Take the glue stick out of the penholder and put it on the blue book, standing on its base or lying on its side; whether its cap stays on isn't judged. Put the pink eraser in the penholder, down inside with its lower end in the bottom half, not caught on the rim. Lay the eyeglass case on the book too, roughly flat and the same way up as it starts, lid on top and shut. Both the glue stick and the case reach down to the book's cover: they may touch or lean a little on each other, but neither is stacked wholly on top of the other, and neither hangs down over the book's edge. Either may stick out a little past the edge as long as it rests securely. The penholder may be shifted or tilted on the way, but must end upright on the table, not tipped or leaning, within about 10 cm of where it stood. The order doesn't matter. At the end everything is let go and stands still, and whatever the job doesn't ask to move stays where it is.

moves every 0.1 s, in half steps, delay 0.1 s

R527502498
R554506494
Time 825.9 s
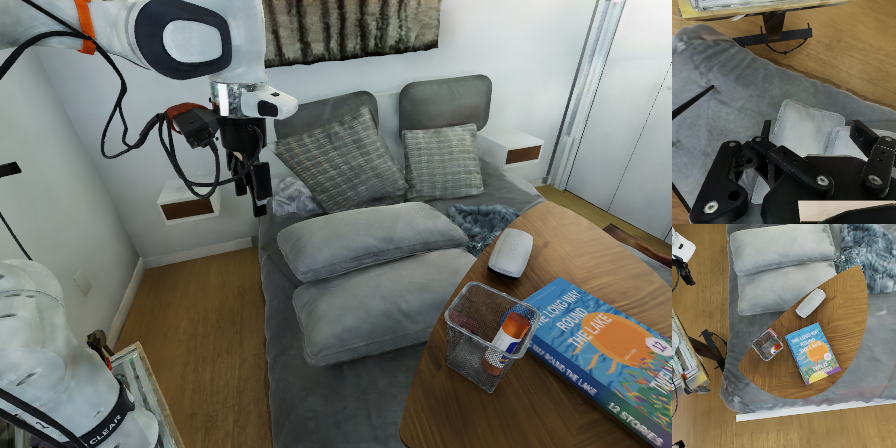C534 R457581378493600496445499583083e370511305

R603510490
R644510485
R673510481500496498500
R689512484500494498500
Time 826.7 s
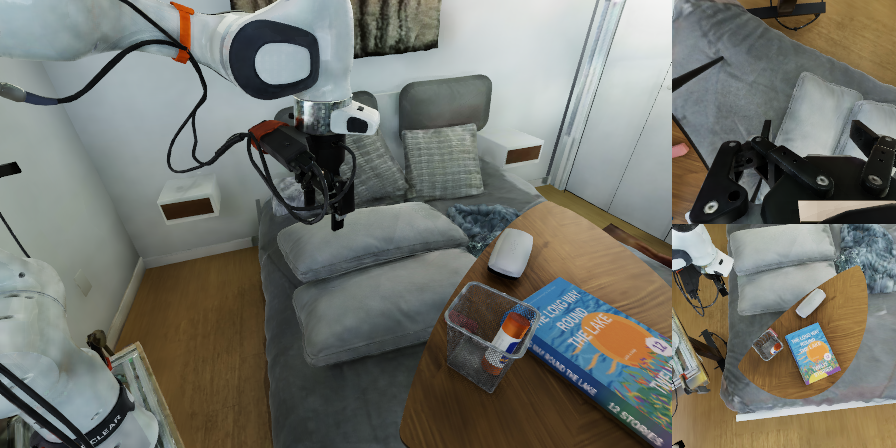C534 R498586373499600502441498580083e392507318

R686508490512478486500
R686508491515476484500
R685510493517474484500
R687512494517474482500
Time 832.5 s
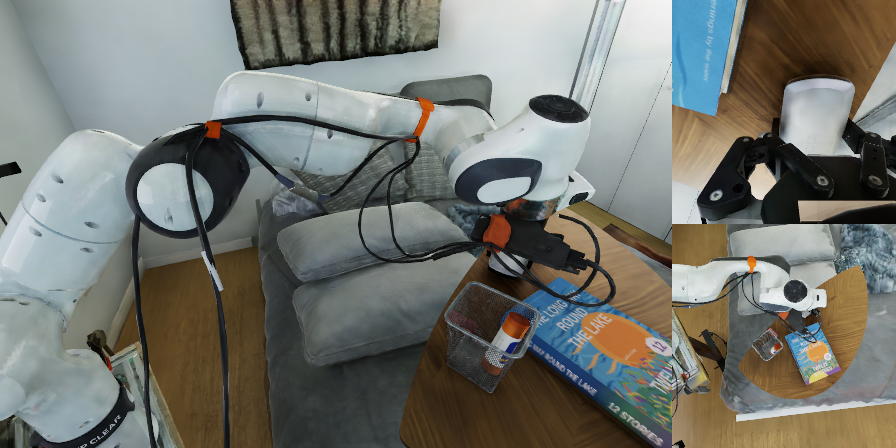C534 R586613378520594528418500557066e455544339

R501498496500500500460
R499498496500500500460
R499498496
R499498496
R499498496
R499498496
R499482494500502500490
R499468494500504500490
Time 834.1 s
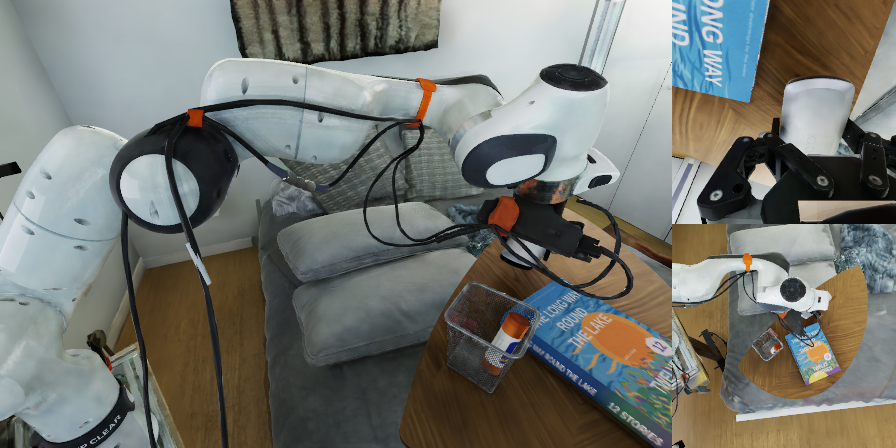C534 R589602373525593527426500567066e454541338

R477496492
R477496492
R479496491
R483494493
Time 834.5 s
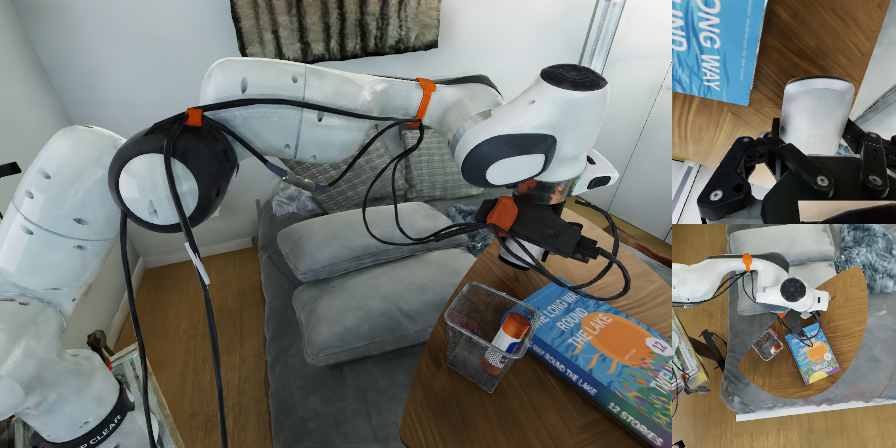C534 R588602372523594526426499568066e453541338

R486496496
R492498501
R498500502
R502502502
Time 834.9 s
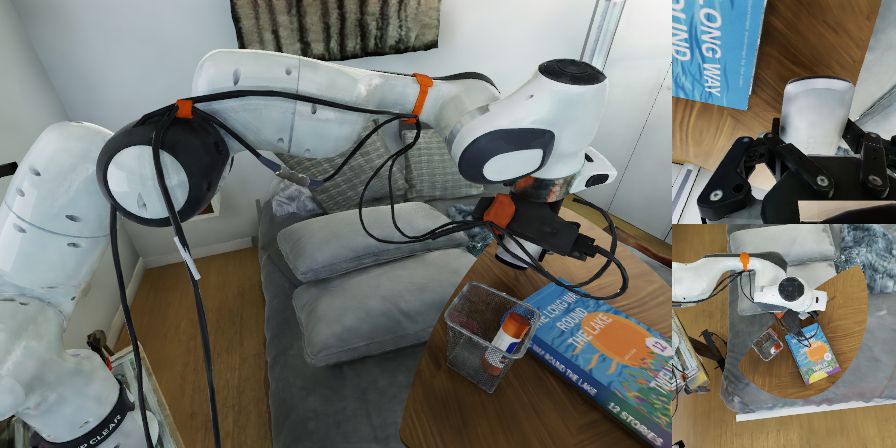C534 R586601372522594526426499568066e452539337

R504502501
R506502501
R506502499
R506500501
R506500501
R506500501
R506500501
R506500501
R506500501
R506500501
R506500501
R506500501
R506500501
R505490481500502498490
R502482460500506498490
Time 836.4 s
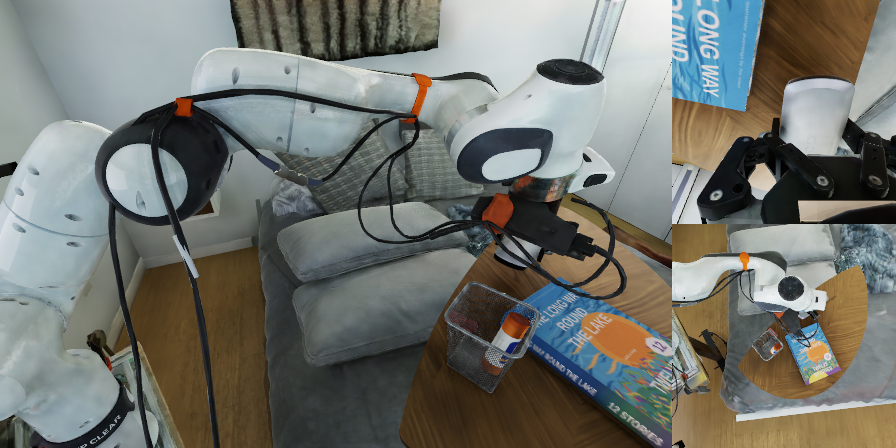C534 R586601371522594525426499568066e452538337

R498474423500520500490
R493468395500534500490
R484472374502544500490
R473480366504550501490
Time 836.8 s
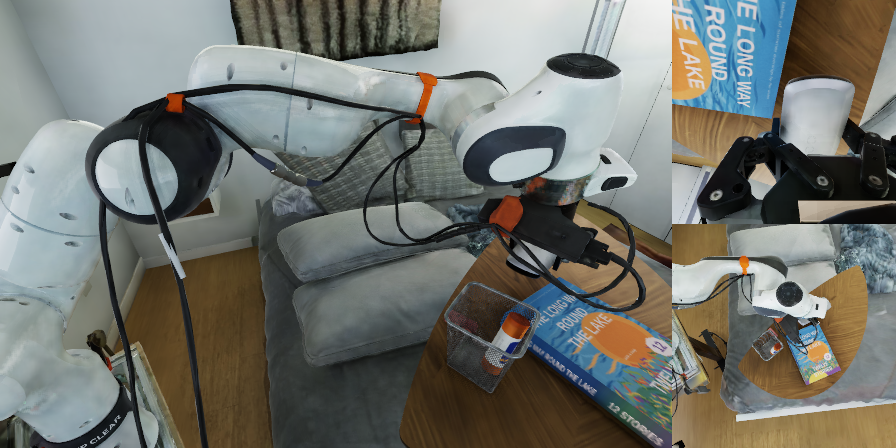C534 R589598358528594520437502577066e451537336

R467496377504546503490
R463508391504540503490
R464520419504528503490
R467526440504520503490
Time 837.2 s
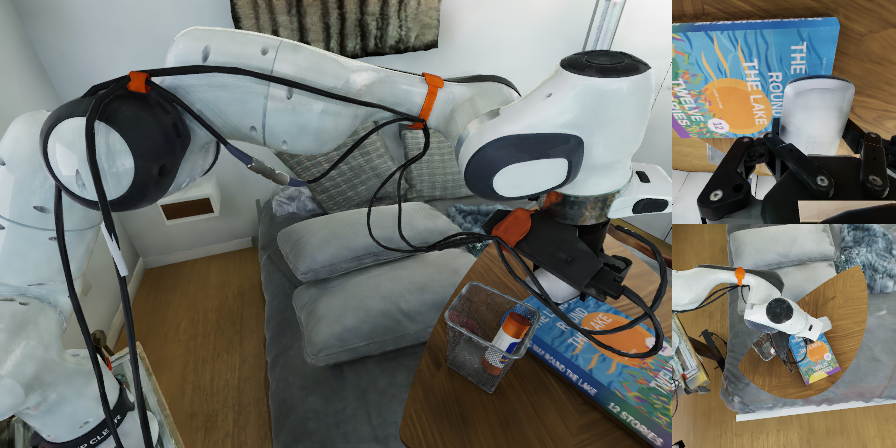C534 R588597342531594514453502588066e448533333

R470528463504510503490
R472528475504506503490
R474522488
R475518494
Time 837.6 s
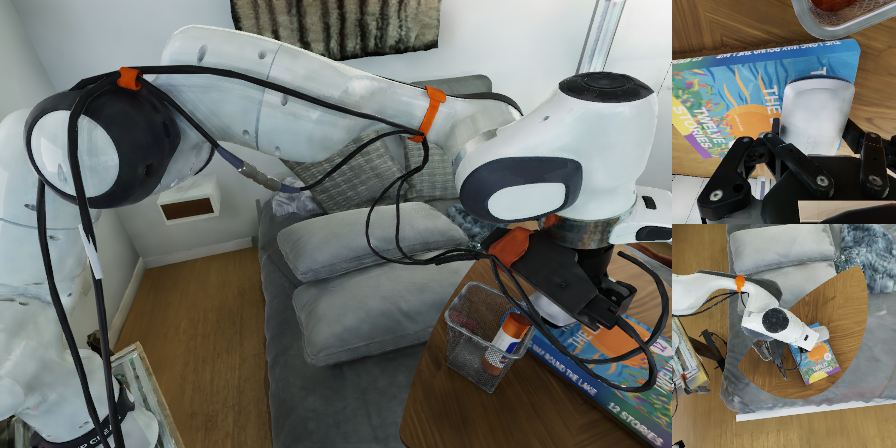C534 R587601336532594512459502591066e447531332

R476508498
R478502500
R479500503
R479498503
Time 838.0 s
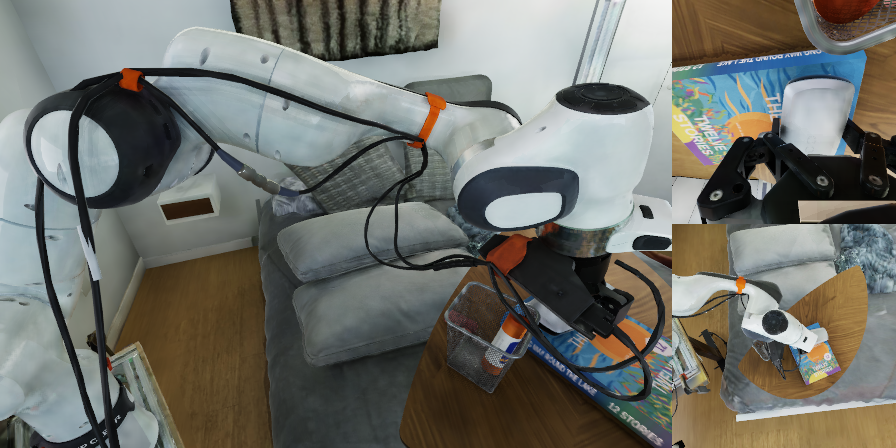C534 R587603335532594512460502591066e446531332

R479498503
R479498503
R479498503504498501517
R485498504504498501517
R489500504504498501517
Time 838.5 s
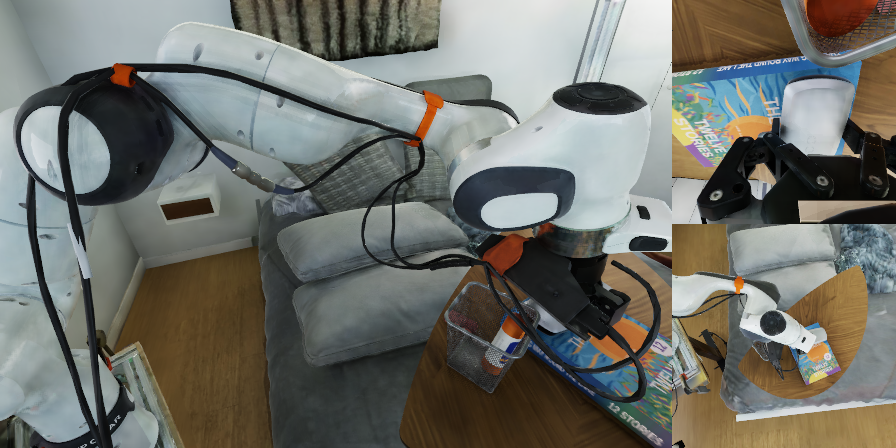C534 R585603335532594513460501592069e445530332

R496502501502498500512
R500506498
R503508496
R504508499
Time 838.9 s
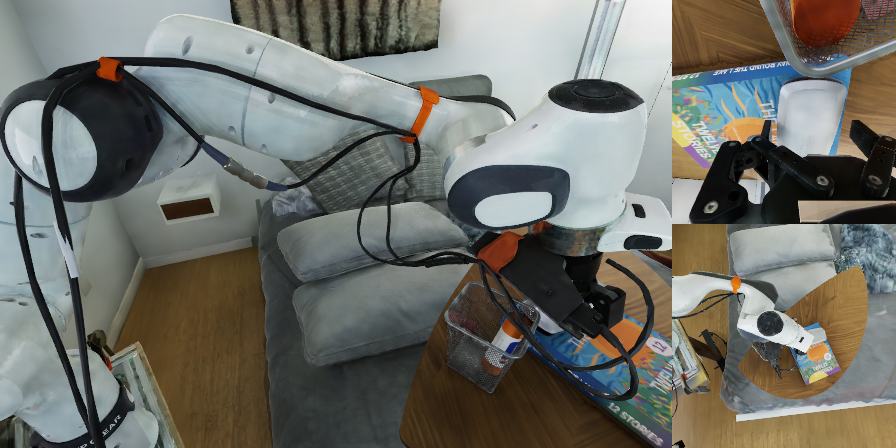C534 R584602335531594514460500592083e444528331

R506504499
R506502499
R506502499
R506502499
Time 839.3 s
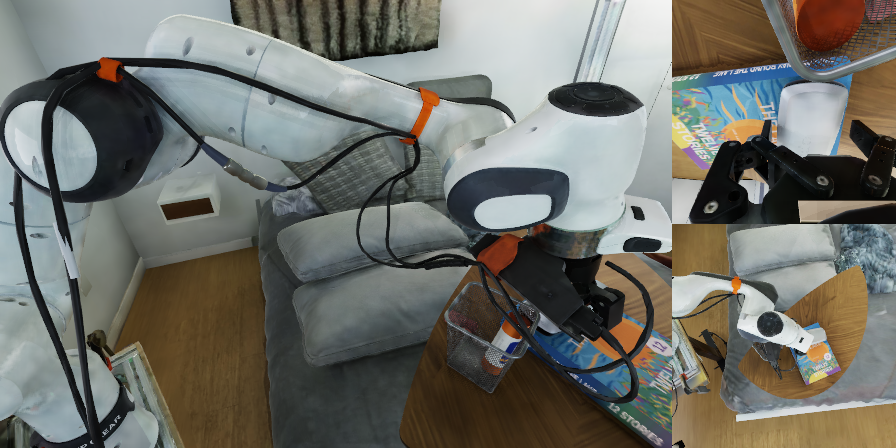C534 R584603335531594514459500591083e444528331

R506502499
R506502499
R506502499
R506502501
R506500501
R506500501
R506498501
R504498501
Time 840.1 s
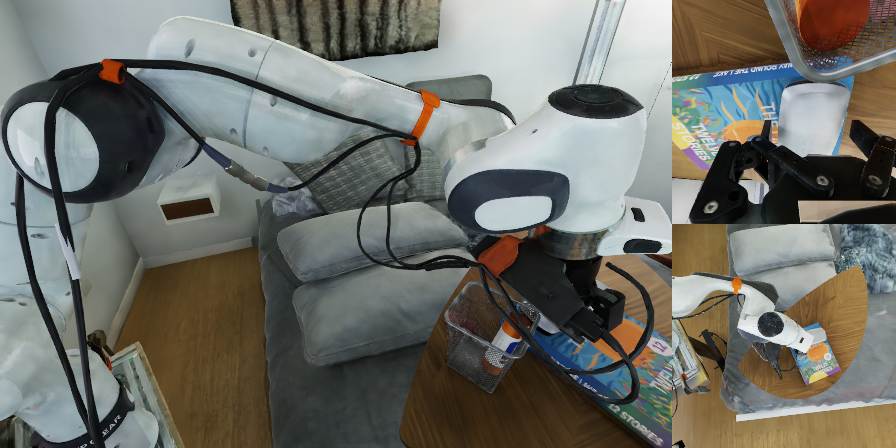C534 R584603335531594514459500591083e444529331

hold
hold
hold
hold
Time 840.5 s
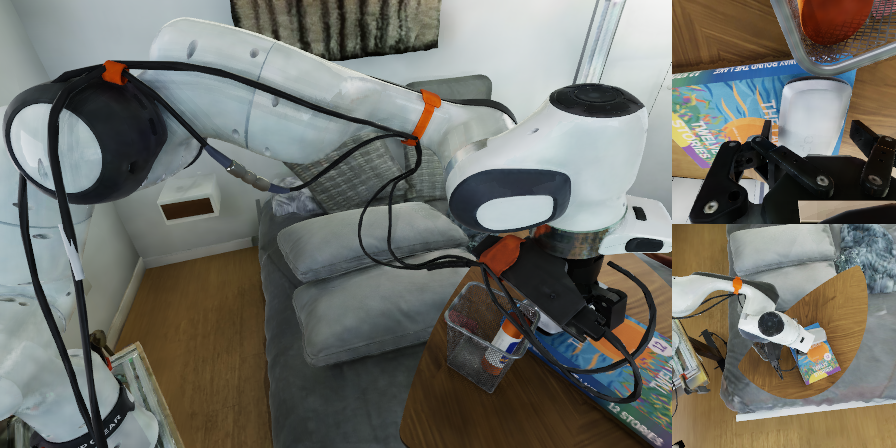C534 R585603335532594514459500591083e444529331

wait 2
R486476496500502502500
R475450490499506504500
R449412478498516510500
R420380467497526516500
R391364458495536519500
R374362455493540521500
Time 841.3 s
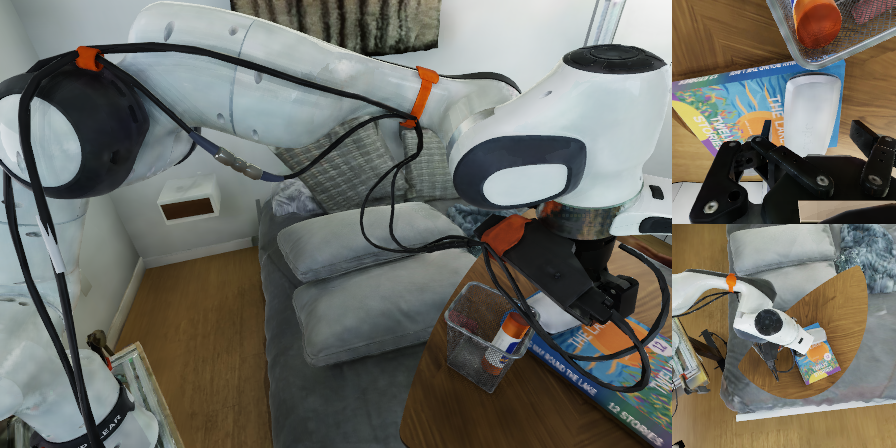C534 R581592332529595512465499594083e441526330

R358386451492542523500
R351412446492540523500
R362458449495532517460
R375496456496526514460
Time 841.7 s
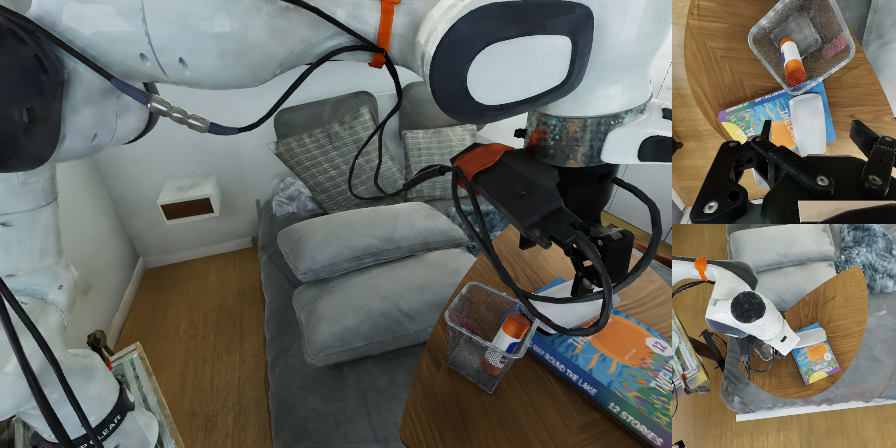C534 R565574324522597504483500599082e431519327

R405516473498516510460
R431522489499510508461
R452518498499506506470
R465512501497504504478
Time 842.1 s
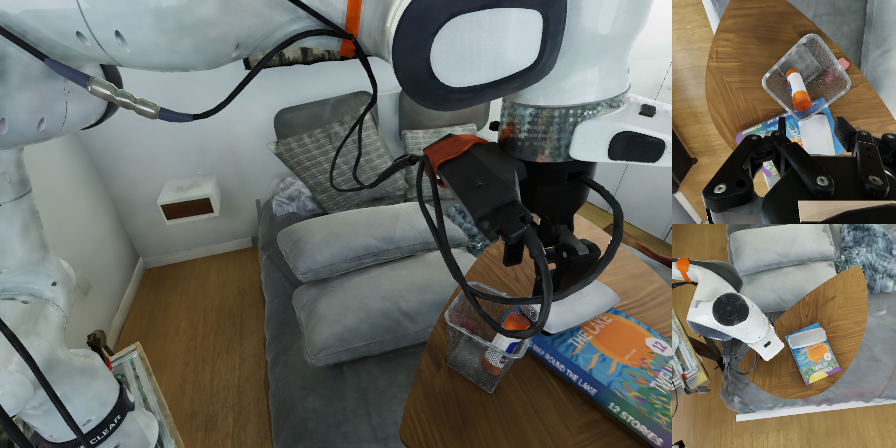C534 R556573320518598503491499600050e424515325

R472508499498502502487
R472506499
R476504500
R482504499
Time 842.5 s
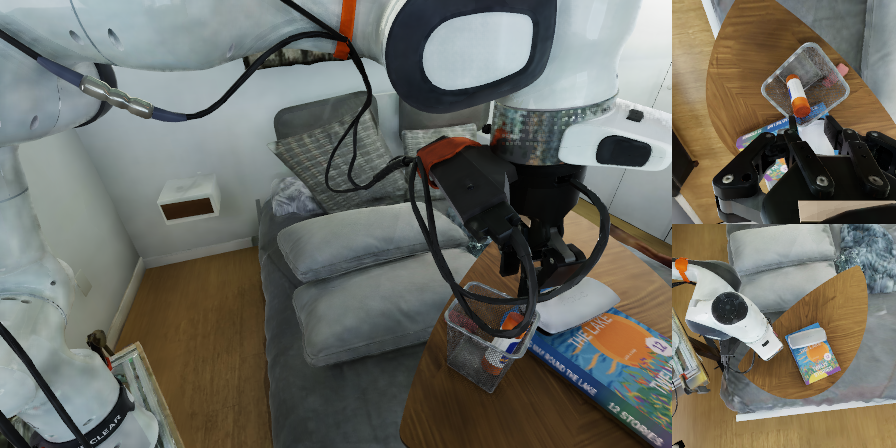C534 R553574320517599502491500600033e422514325

R490504498
R498504498
R502504498
R506502501
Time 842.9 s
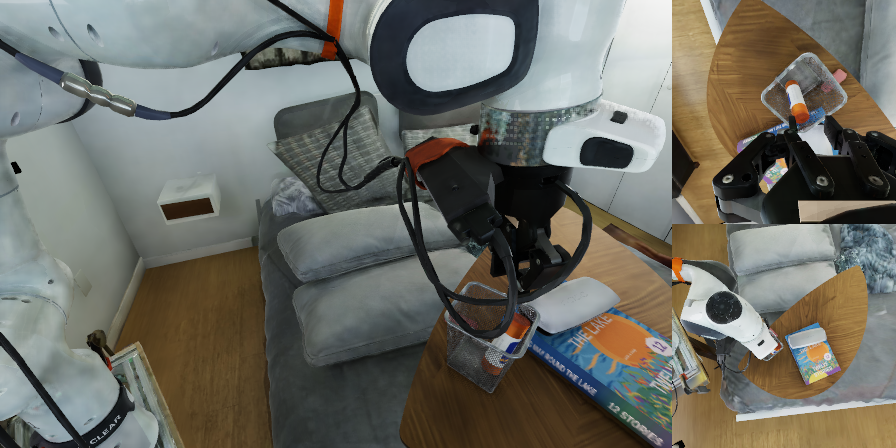C534 R551574320517598502492500600033e419513324

R506500501
R506500501
R506500499
R504500499
R504500499
R504500499
R504500499
R504500499
R504500499
R504500499
R504500499
R504498499
R504498499
R504498499
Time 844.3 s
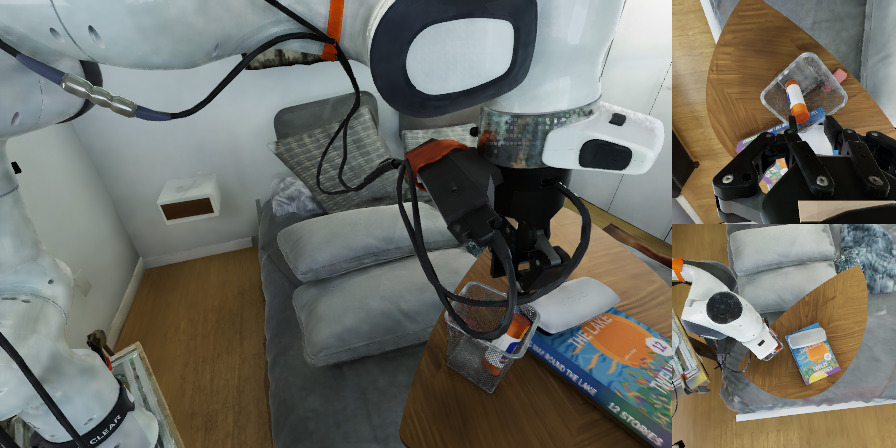C534 R551574320517598502492500600033e420513324

hold
hold
hold
hold
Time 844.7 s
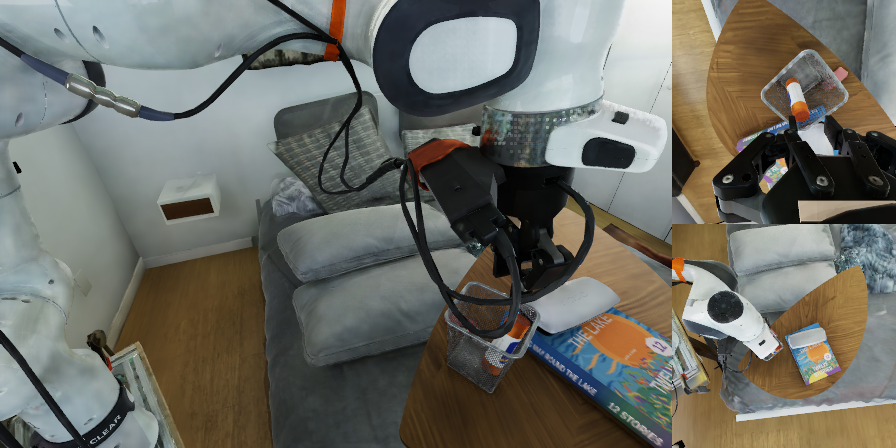C534 R552574320518598501492500600033e420513325

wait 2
R498524500498506502500
R498548502493512503500
R498584502493514505500
R497614506493512503500
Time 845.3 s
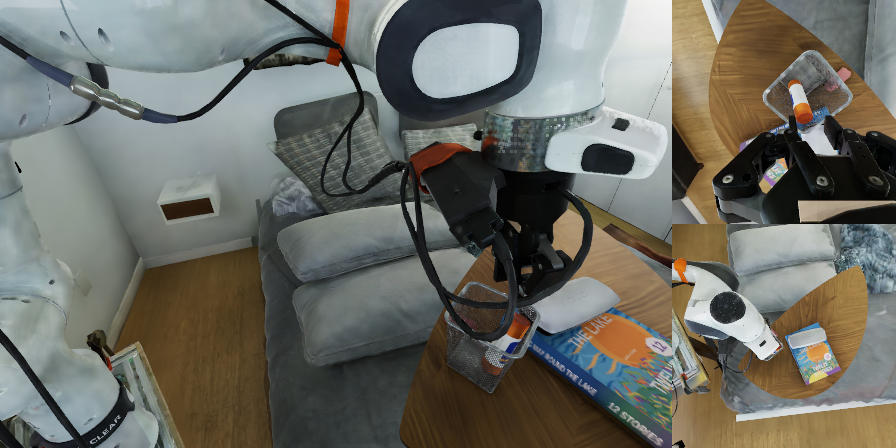C534 R552577319516599499495501600033e421513325

R501612508496508501500
R500598510
R504566511
R506544511
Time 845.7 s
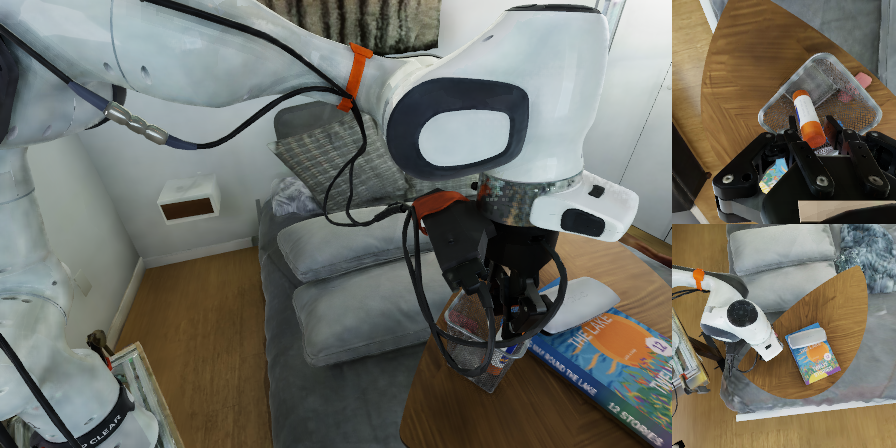C534 R554592318514599496499505600033e424515327

R508524513
R510514514
R506508515
R504506515
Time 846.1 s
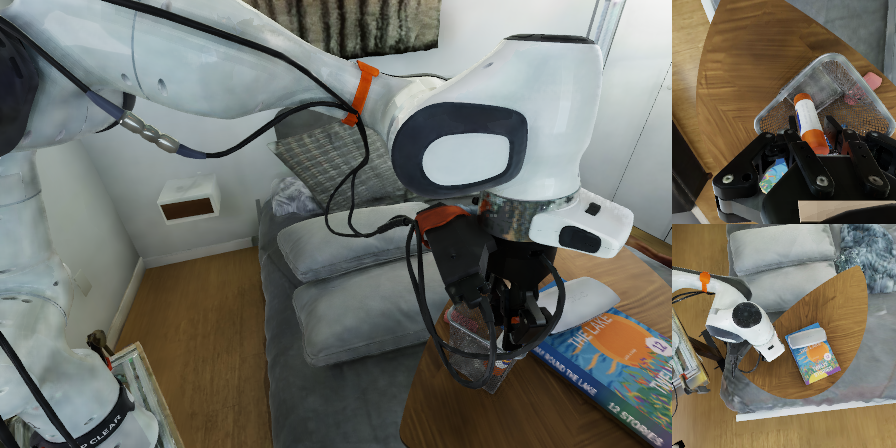C534 R555596318514599494499506600033e426516328

R504504515505500497500
R504504515505500497500
R504504515505500497500
R504504515505500497500
R502504514
